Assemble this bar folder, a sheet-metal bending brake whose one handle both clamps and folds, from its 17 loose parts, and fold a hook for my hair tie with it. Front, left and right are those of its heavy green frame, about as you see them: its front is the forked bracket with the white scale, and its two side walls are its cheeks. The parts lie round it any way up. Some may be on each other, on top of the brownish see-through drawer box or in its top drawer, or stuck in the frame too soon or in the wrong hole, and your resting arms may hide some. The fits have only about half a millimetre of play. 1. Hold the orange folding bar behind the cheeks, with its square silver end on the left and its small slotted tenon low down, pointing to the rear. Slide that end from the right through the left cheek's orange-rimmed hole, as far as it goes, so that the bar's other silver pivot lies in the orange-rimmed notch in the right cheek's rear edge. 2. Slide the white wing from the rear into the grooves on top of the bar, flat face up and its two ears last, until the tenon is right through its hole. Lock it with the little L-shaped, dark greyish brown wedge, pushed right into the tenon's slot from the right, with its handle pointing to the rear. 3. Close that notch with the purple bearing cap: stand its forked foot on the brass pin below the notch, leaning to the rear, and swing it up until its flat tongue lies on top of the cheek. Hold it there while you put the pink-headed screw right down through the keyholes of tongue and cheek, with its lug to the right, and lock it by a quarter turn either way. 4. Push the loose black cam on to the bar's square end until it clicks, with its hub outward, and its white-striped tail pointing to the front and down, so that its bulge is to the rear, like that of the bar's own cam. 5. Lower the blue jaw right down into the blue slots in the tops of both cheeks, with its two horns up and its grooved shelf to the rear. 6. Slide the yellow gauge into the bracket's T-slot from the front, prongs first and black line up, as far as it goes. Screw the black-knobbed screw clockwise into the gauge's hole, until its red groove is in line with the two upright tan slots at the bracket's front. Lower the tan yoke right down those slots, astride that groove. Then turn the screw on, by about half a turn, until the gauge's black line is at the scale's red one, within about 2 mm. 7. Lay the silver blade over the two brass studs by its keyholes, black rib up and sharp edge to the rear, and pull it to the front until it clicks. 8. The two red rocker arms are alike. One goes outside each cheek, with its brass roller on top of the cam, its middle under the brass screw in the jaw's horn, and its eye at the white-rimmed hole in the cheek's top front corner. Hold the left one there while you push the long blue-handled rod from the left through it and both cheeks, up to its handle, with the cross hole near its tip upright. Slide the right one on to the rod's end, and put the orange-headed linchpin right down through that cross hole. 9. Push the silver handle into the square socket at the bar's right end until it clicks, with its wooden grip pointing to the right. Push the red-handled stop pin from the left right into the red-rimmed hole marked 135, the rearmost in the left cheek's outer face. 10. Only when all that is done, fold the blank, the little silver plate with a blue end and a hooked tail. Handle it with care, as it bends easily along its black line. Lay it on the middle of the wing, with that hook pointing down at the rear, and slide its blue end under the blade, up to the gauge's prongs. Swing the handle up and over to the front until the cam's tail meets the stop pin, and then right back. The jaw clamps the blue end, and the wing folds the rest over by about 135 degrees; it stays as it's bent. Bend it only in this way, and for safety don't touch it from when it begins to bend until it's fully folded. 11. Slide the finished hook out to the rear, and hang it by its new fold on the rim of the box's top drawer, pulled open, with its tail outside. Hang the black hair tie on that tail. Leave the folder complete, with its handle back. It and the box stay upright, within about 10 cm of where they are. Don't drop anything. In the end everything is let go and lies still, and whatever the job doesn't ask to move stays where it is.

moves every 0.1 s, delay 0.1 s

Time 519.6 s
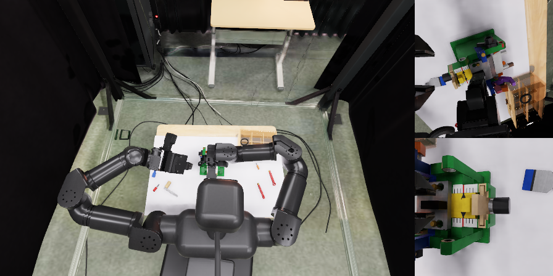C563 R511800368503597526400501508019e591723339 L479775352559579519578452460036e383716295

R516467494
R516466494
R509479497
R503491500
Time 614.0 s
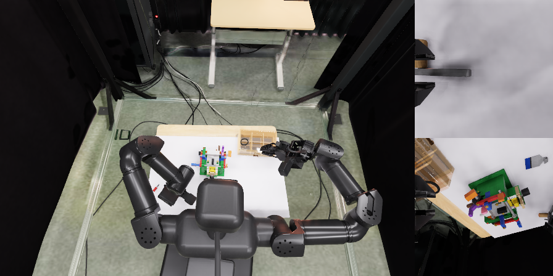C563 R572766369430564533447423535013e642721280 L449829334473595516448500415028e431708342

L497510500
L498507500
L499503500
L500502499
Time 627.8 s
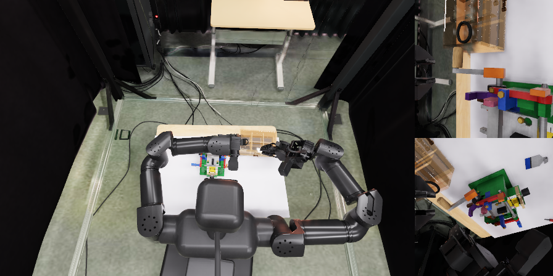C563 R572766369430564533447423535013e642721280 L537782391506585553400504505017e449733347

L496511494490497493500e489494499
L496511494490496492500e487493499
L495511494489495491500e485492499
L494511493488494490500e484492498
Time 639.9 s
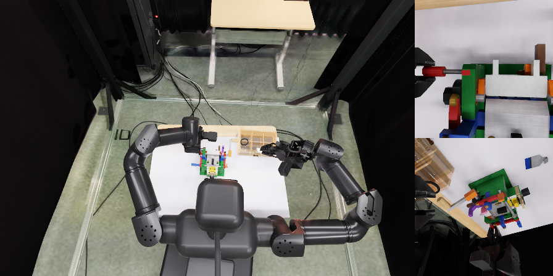C563 R572766369430564533447423535013e642721280 L484811392500600500493500400012e435711343

L502500500
L502500500
hold
L502500500
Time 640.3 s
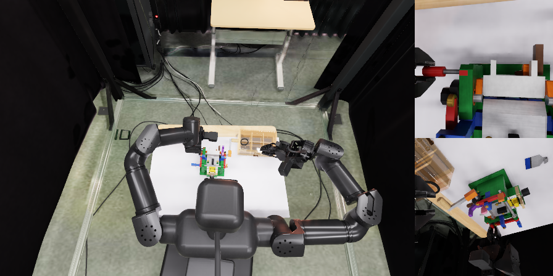C563 R572766369430564533447423535013e642721280 L484811391500600500493500400012e436711344

L503500500
L503500500
L504500500
L505500500
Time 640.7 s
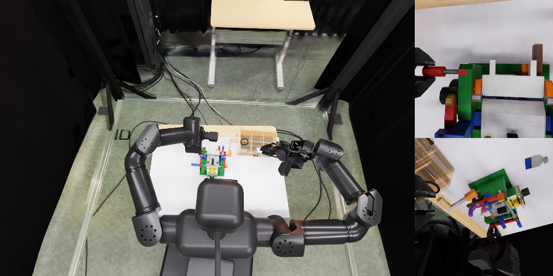C563 R572766369430564533447423535013e642721280 L485811391500600500494500400012e436711344

L504500500
L502500500
L502500500
L502500500
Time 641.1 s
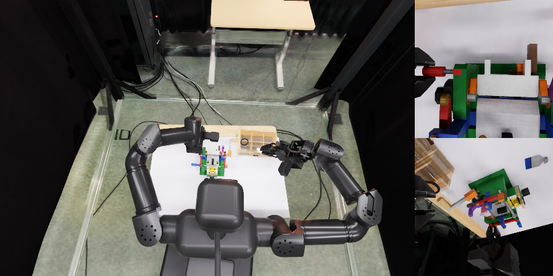C563 R572766369430564533447423535013e642721280 L486811391500600500493500400012e437711344

L502500500
L503500500
L502500500
Le498505500
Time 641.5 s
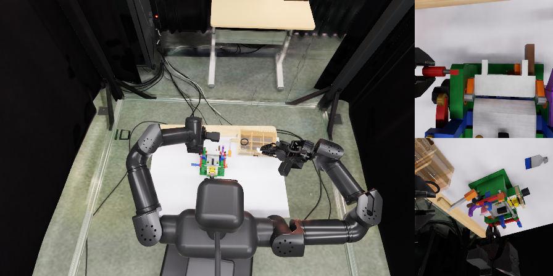C563 R572766369430564533447423535013e642721280 L487811391500600500493500400012e438712344

Le497505500
L502500500
L502500500
hold
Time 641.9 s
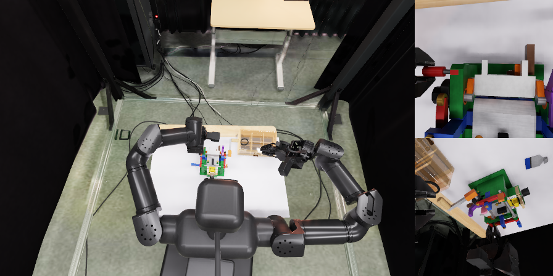C563 R572766369430564533447423535013e642721280 L487811391500600500494500400012e437713344

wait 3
L502500500501501499514
L502500501501501499508
L502500500500501500506
hold
hold
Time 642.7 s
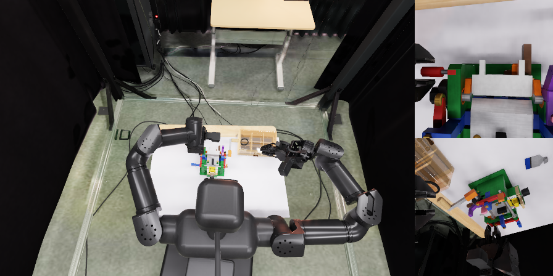C563 R572766369430564533447423535013e642721280 L488811391501600500493500400020e437713344

L498501500
L498495500
L498489500
L498485501500499500500
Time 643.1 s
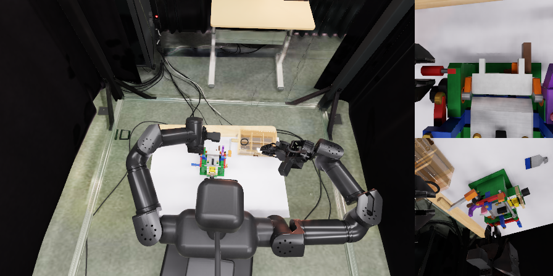C563 R572766369430564533447423535013e642721280 L488809391500600500492500400020e437712344

L498484501
L499490500
L499495500
hold
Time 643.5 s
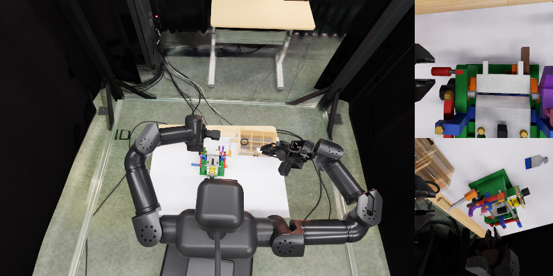C563 R572766369430564533447423535013e642721280 L487806391500600500493500400020e437710344

hold
L498499498497496498500e497502500
L494497492489489492500e485508498
L488494488480482483500e470517494
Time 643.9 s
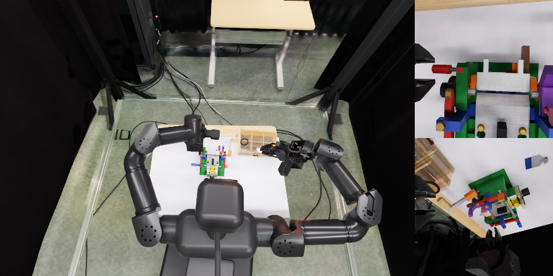C563 R572766369430564533447423535013e642721280 L486805389505600493499493400020e432712342

L482487488475476476500e458524488
L476478491473473471500e453527483
L471470496475474468500e453526478
L465467502480477469500e458523476
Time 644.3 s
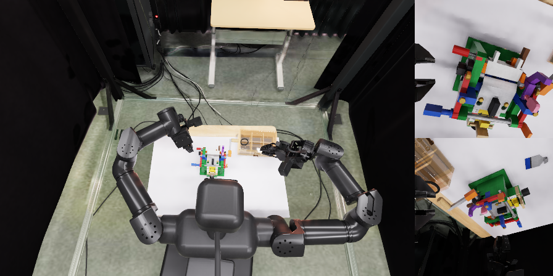C563 R572766369430564533447423535013e642721280 L479798384543584467519456412020e419719338

L466470505486481475500e468518478
L476480504492488484500e481511486
L490491502497495493500e493504494
L499498501
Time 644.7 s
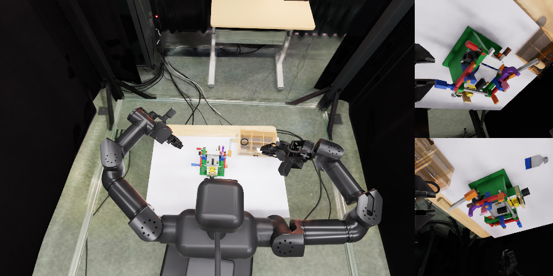C563 R572766369430564533447423535013e642721280 L467788385572561467521435427020e407725331

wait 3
R500504500499500499500e500499502
R498514501498499494500e498496507
R494528501495499487500e496492516
R489540498493498481500e494490524
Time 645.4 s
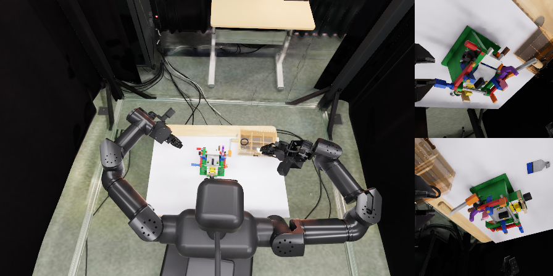C563 R572770370434568532442427537013e641720282 L467788385573560467521434427020e407725331

R486549494492496477500e491490531
R482555490491494475500e487492539
R476557486491493474500e483497545
R470557480492491474500e478503549
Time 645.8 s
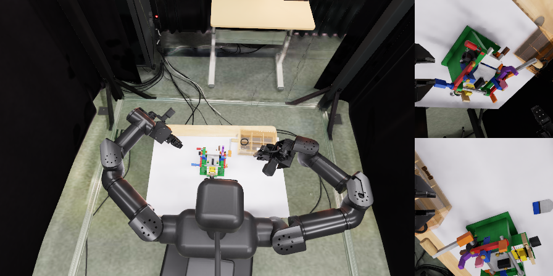C563 R568790369461589521421455541013e637717294 L467788385573560467521434427020e407725331

R462554473493490477500e474511550
R454549466495490480500e470519549
R448542458495490484500e466527546
R442534451495490488500e464534542
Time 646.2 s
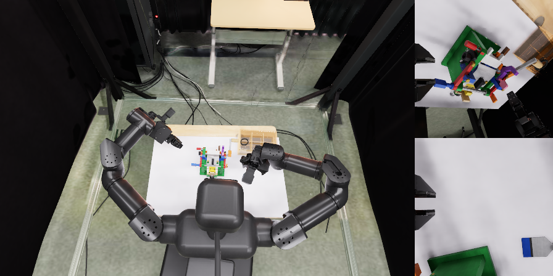C563 R555809360491599512407488534013e627721313 L467788385573560467521434427020e407725331

R441525447496492492500e462539535
R441517443495493496500e462541528
R446509443494495499500e464540521
R452503447495497502500e468537514
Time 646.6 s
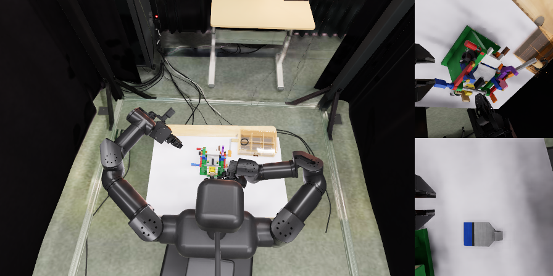C563 R531818339503600506403501526013e611737327 L467788385573560467521434427020e407725331

R460499454495498503500e473532509
R471498463495498502500e479525505
R482498477497499502500e487515502
R491499489e494507501
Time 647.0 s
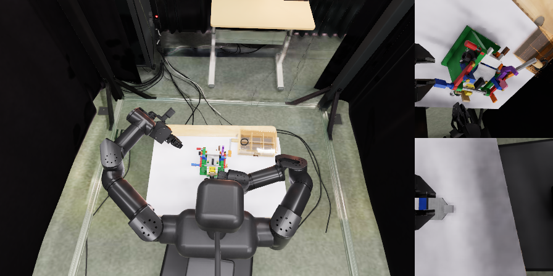C563 R520818326500600501403500524013e603746331 L467788385573560467521434427020e407725331

R497499496
hold
hold
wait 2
R499512499500499500517
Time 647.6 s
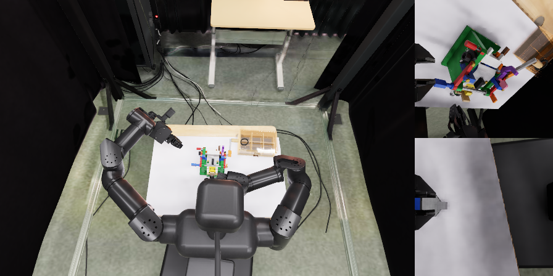C563 R519817324500600501403499524013e602748331 L467788385573560467521434427020e407725331

R499523500500499500517
R502528499499500499513
R502526499
R502520499
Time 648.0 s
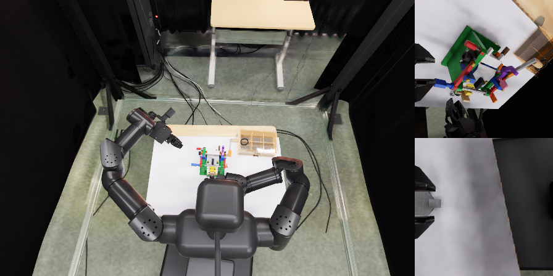C563 R518825325499600501403499524029e601750330 L467788385573560467521434427020e407725331

R501516498
R501511499
R501508499
R501504500
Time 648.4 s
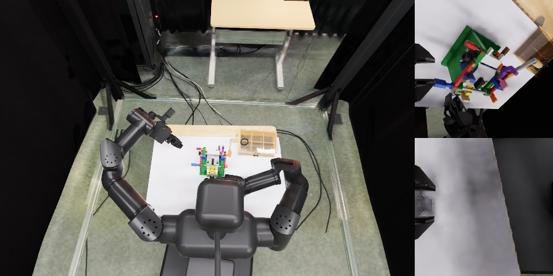C563 R518830324499600500403499524030e600752330 L467788385573560467521434427020e407725331

R500502500
R500502500500500500470
R500502500500500500470
R501501500500500499480
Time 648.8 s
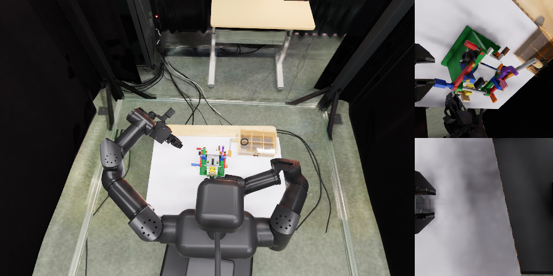C563 R518831324499600500403499524016e600753330 L467788385573560467521434427020e407725331

R501501500500500499488
R501501500500500500488
R501501500500500500488
R501496500
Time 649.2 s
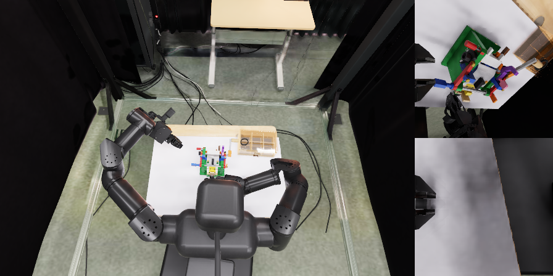C563 R518831324500600500403499524012e600753330 L467788385573560467521434427020e407725331

R501490500
R500486502
R500485503
R501471502
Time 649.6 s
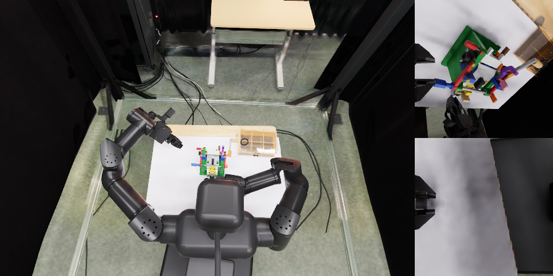C563 R518827324500600500403500523012e600751330 L467788385573560467521434427020e407725331

R501456502
R499448504
R499448504
R499449503
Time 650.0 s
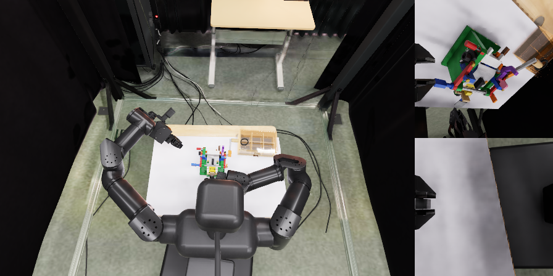C563 R519811323501600499403501523012e602745332 L467788385573560467521434427020e407725331

R498448504e500466508
R498468504e500474506
R499487506503500501490
hold
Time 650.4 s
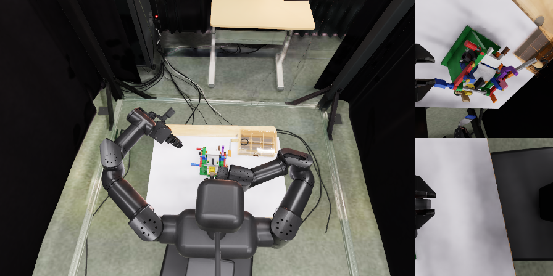C563 R518796324500600500403500524012e602736334 L467788385573560467521434427020e407725331

hold
R499500504502500501490e501499500
R495502513505500504490e502498499
R490504525509500507490e505497498
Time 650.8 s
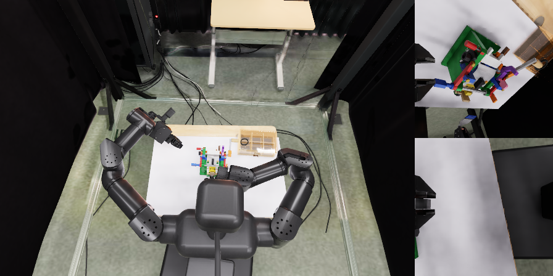C563 R517796326497600504403496523012e603736333 L467788385573560467521434427020e407725331

R487504537514499509490e507496497
R485503545518498512490e509495496
R485501551521496513490e511494495
R486498554523494513490e512493494
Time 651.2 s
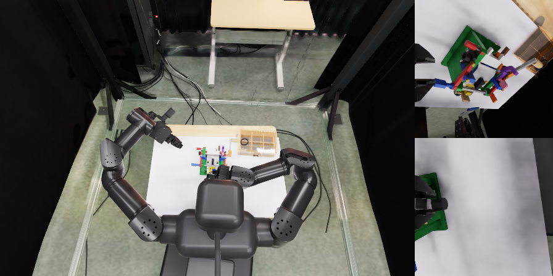C563 R510796341481595524404476517012e605734332 L467788385573560467521434427020e407725331

R488494553525491512490e512493493
R491492549526488510490e513493492
R493492543526486509490e514493492
R497493535524484506490e514493491
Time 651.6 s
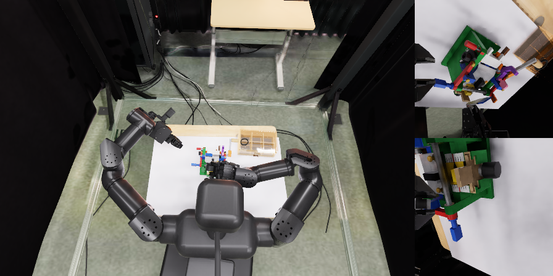C563 R503792363454571554412456483012e611731329 L467788385573560467521434427020e407725331

R501497526522483503490e514493491
R503500519520482501490e513494491
R506506511518482499490e512494491
R509509506515483497490e511495491
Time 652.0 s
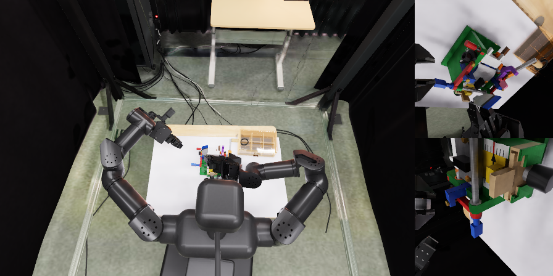C563 R501790370436551557423463447012e615729326 L467788385573560467521434427020e407725331

R511513501511485495490e510496492
R512512500509488495490e508496493
R510510500506491496490e506497495
R508507501503495498490e504498497
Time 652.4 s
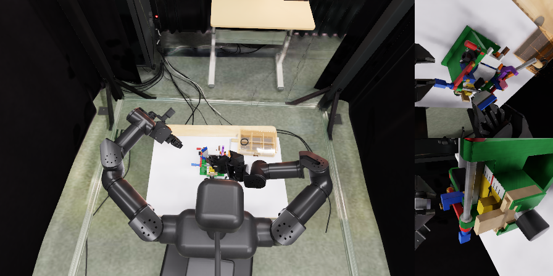C563 R504794369428548550434475429012e618728323 L467788385573560467521434427020e407725331

R505503502e502499498
R503502502
R501500502
R501500502
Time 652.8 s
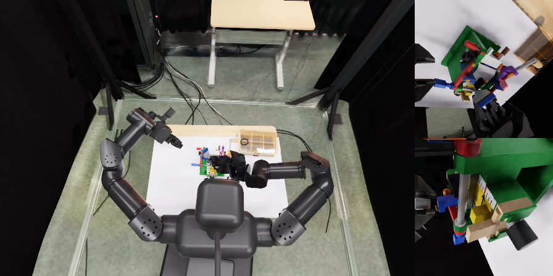C563 R505795369427547550435476428012e619728323 L467788385573560467521434427020e407725331

R501500502
R501500502
R501500502
R501500501
R501495502502498500490e502498498
R502481507509495501490e506493494
R505463512517490503490e512488488
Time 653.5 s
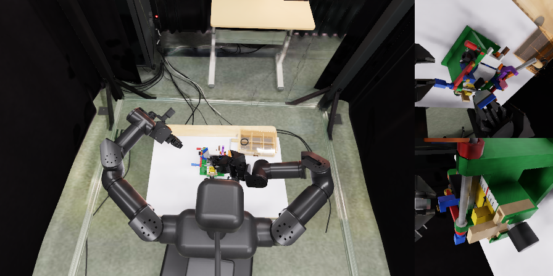C563 R505793369426546549437478425012e620727322 L467788385573560467521434427020e407725331

R508450512523486503490e517484482
R513446508527483501490e520483478
R515448501529481498490e520484475
R518456496527482495490e519486474
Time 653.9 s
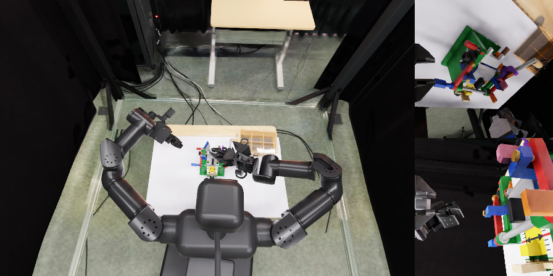C563 R509772372413527541460511409012e627721314 L467788385573560467521434427020e407725331

R518466493524485494490e516489476
R516477494519488494490e512492480
R511488495511493495490e507496488
R505495500504498498490e503498494
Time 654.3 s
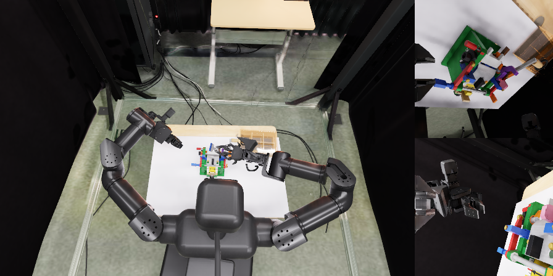C563 R514763369408524532478536409012e631718307 L467788385573560467521434427020e407725331

hold
hold
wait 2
L503500500501501499500e500501500
L510502500503504497500e501506501
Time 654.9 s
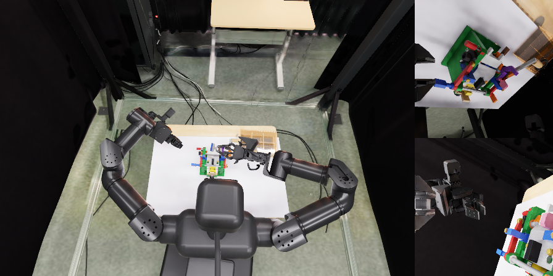C563 R515762369408525531480538410012e632717306 L467788385573560467520435427020e407726331

L521504499506507493500e502512501
L532505498509509489500e502518501
L539504497512510486500e503524500
L545501495514511482500e503529499
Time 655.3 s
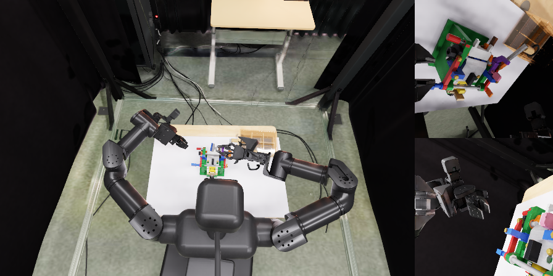C563 R515762369408525531480538410012e632717306 L479789385577553465502443418020e408733331

L548496493516512479500e504533497
L547491491517511477500e504535495
L544485490519508475500e504537491
L538480489519506474500e503537488
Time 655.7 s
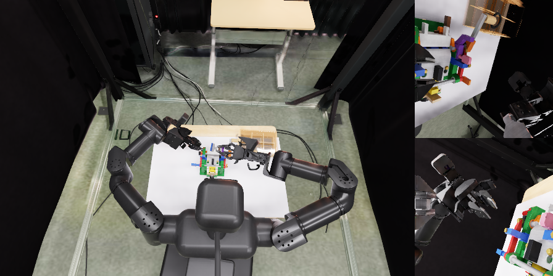C563 R515762369408525531480538410012e632717306 L498786382586536464475469408020e409746329

L530476488519504473500e503537485
L521473489519502474500e503536483
L511473489519500476500e502534481
L504472490518498477500e501530480
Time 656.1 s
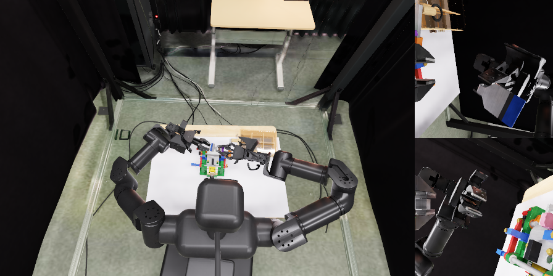C563 R515762369408525531480538410012e632717306 L507777378593515466466502406020e410758324

L497475490516496480500e500526479
L493480491514495483500e500522480
L491483493512496486500e500517483
L492488494508497491500e500512488
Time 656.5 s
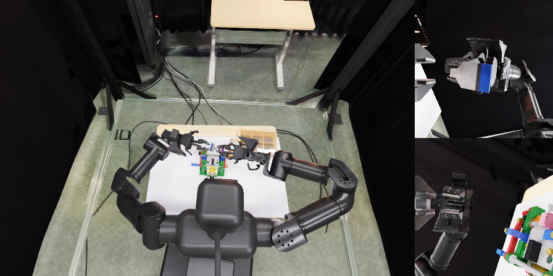C563 R515762369408525531480538410012e632717306 L505767374596496472475531408020e410768316

L495493496505498495500e500507492
L498497499502499498500e500503497
hold
hold
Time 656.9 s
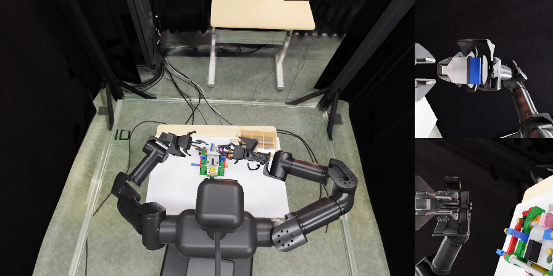C563 R515762369408525531480538410012e632717306 L504765373596491474479538410020e411771313

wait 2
L504500499500500499507
L508499498500500499507
L507500498499501499505
L507500498
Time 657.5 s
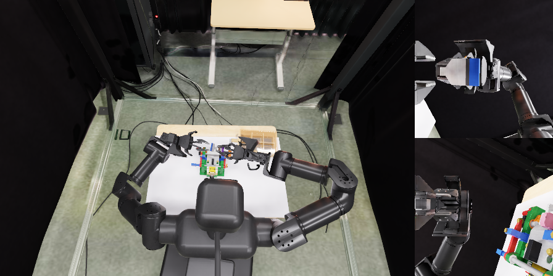C563 R515762369408525531480538410012e632717306 L506764372596489474480538410026e412772314

L507500498
L507499498
L507499497
L506499497
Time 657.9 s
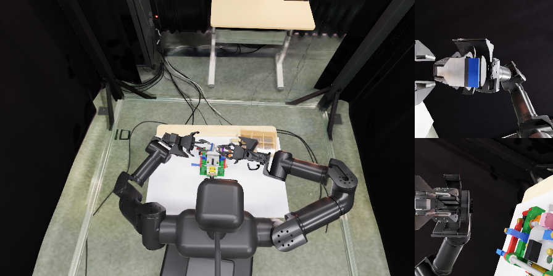C563 R515762369408525531480538410012e632717306 L508764372596489474480538410026e412772314

L505499498
L505500498
L505500498
L504500498
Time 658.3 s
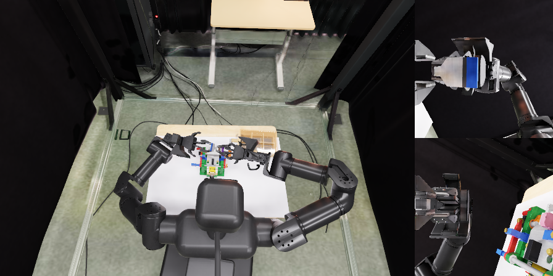C563 R515762369408525531480538410012e632717306 L510764371596489474480538410026e413773314

L504499499
L504499499
L504499499
L503500498
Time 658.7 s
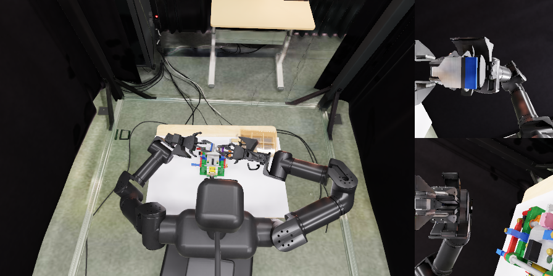C563 R515762369408525531480538410012e632717306 L511764371596489474479538410026e413773314

L503500498
L504500498
L504500499
L503500499
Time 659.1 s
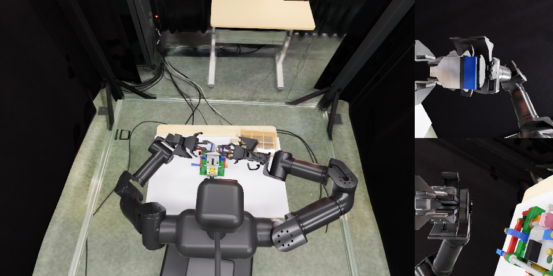C563 R515762369408525531480538410012e632717306 L512764370596489474479538410026e414773315

L502500499
L503500499
L503500499
L502500499
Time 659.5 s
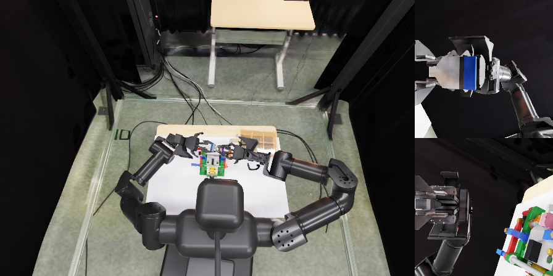C563 R515762369408525531480538410012e632717306 L513764370596489474479538410026e414773315

L502500499
L502500499500500500474
L501499499500500500474
L500500499500500500485
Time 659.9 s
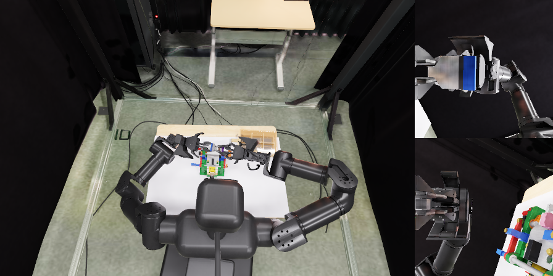C563 R515762369408525531480538410012e632717306 L514764370596489474479538410014e414773315

L500500500500500500489
L500500500500500500489
L500500500500500500489
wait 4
R500500500500500500514
R500500499500500500511
R500500499500500500509
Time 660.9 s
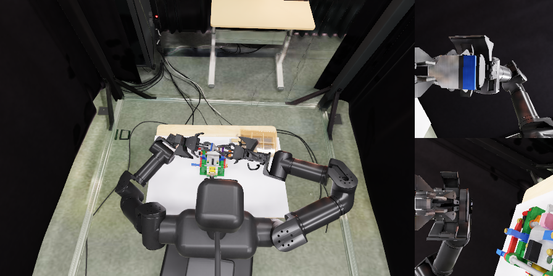C563 R515762369408525531480538410021e632717306 L514764370596489474479538410012e414773315

hold
hold
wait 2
R509498498
R517495496
